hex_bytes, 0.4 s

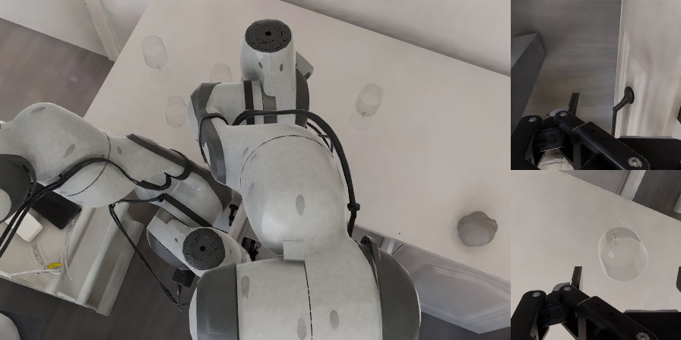R 20 1049 479, 0 100 0, -100 0 1, 87. L -16 1249 219, 20 98 4, 37 -11 92, 88. Camera 1213, 0 94 35, 100 0 0

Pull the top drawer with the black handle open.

80080080080080080001C7F15B37A7800800800011
